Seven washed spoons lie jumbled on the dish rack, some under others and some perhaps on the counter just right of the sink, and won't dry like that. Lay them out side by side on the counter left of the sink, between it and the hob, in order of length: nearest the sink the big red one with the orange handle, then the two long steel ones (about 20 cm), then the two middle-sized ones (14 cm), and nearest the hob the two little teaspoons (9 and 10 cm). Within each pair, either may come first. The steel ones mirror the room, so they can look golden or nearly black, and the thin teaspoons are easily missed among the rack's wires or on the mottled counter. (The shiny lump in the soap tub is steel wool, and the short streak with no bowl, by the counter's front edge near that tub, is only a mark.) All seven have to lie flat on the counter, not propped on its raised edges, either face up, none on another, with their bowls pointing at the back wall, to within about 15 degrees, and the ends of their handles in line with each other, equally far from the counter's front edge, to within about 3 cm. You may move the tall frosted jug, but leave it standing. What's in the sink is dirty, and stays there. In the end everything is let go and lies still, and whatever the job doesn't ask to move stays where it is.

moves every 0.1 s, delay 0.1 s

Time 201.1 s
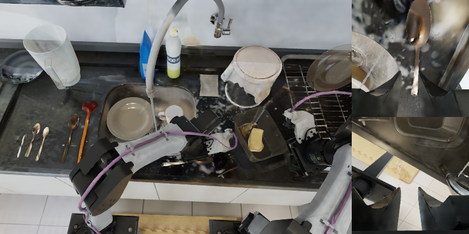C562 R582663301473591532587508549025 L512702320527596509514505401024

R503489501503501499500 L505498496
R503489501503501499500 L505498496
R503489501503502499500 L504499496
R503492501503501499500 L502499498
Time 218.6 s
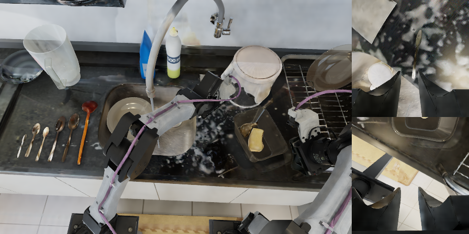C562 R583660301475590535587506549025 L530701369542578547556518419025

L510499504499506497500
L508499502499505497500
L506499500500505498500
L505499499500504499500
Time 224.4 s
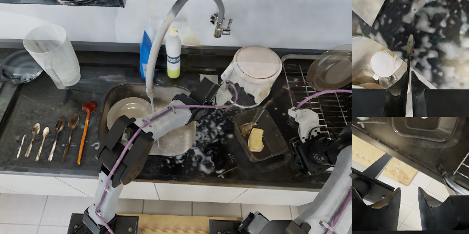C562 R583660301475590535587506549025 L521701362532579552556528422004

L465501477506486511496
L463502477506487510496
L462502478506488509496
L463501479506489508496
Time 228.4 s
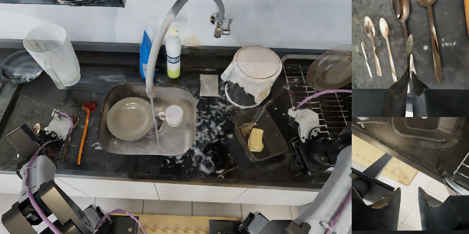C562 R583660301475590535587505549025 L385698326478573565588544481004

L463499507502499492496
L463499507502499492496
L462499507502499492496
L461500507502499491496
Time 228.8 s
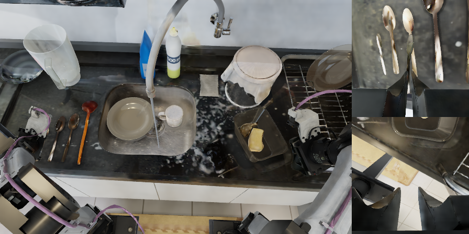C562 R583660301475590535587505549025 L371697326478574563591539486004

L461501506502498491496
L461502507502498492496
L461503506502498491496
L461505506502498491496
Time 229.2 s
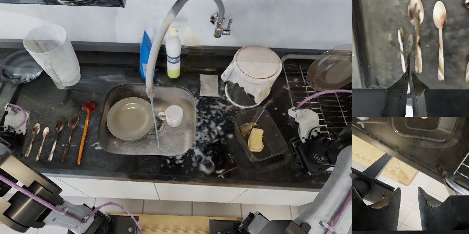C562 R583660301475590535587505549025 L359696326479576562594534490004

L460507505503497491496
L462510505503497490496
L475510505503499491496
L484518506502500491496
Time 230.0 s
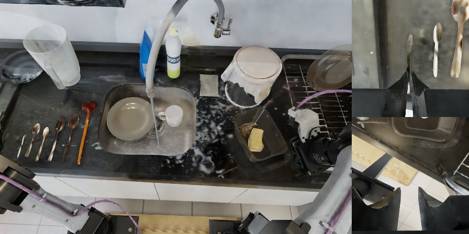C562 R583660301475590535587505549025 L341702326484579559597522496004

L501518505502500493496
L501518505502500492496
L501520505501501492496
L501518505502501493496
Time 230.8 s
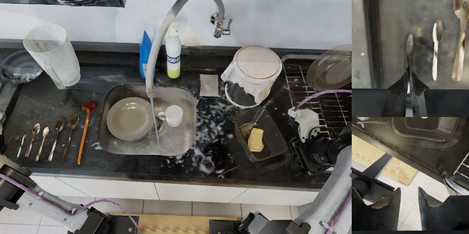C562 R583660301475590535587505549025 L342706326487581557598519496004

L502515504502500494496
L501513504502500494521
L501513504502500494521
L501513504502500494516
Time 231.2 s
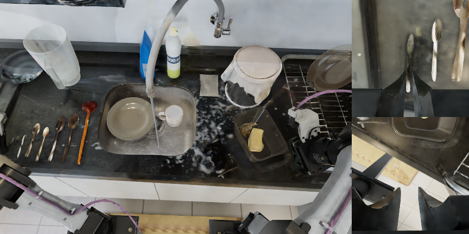C562 R583660301475590535587505549025 L342707326487581557598518496024

L501512504502500494500
L502510503502500495500
L502505503502500497500
L501500502
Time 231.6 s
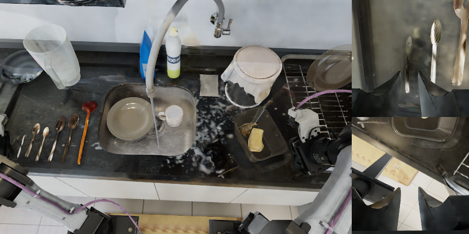C562 R583660301475590535587505549025 L342710327491581558599514496025

hold
hold
hold
hold
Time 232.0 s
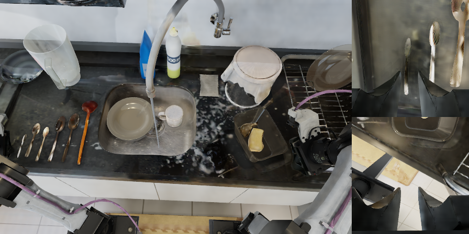C562 R583660301475590535587505549025 L342710327492580559599513496025

L499497500
L498493501500500502500
L497487501501500503500
L497482501501500504500
L497471501502500507500
L496459501503500509500
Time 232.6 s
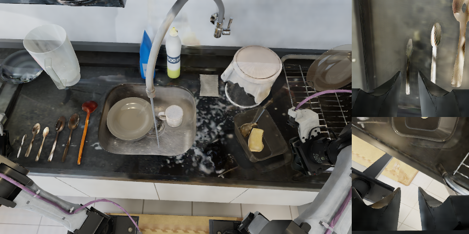C562 R583660301475590535587505549025 L342709327491580559599514496025

L504443496501500506500
L512433491498499502500
L517428487495499498500
L520429484492499496500
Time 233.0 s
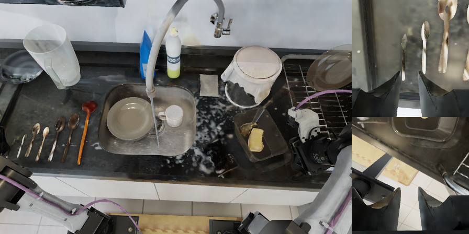C562 R583660301475590535587505549025 L347695324497583556600507496025

L521436482490499495500
L520442482490500496500
L510460488493500500500
L500480494496500504500
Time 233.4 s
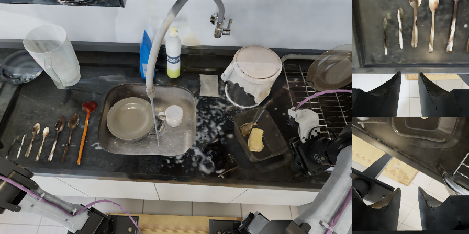C562 R583660301475590535587505549025 L355676319506587548600495496025

L499495496497500503500
L502498496497501502500
L502498496497501502500
L502498496497501502500
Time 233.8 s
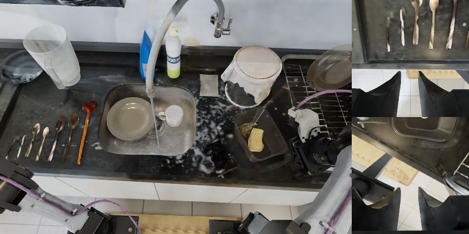C562 R583660301475590535587505549025 L354675319504588548600497497025

L501498497498500502500
L501497498
L502497498
L502497499
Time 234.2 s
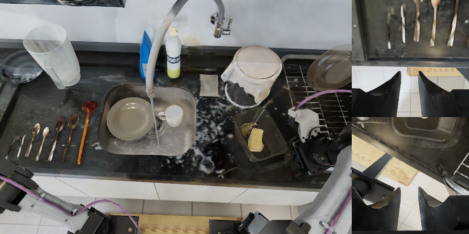C562 R583660301475590535587505549025 L354676318504589546600497497025

L502497500
L502497500
L502499500
hold
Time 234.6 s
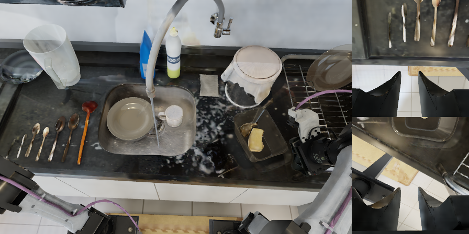C562 R583660301475590535587505549025 L354675318503589546600499497025

hold
hold
hold
hold
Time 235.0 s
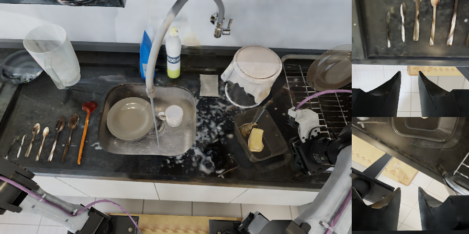C562 R583660301475590535587505549025 L354675317503589546600498497025

hold
hold
hold
hold
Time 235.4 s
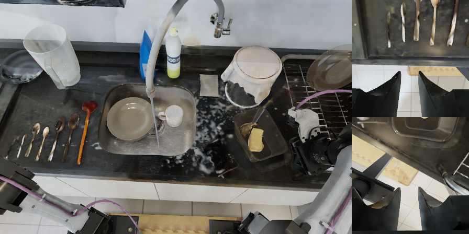C562 R583660301475590535587505549025 L354675317503589546600498497025

hold
hold
hold
hold
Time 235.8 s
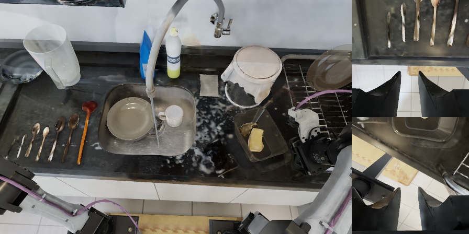C562 R583660301475590535587505549025 L354675317503589546600498497025

hold
hold
hold
hold
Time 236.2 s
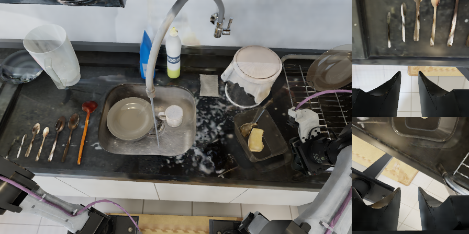C562 R583660301475590535587505549025 L354675317503589546600498497025

done
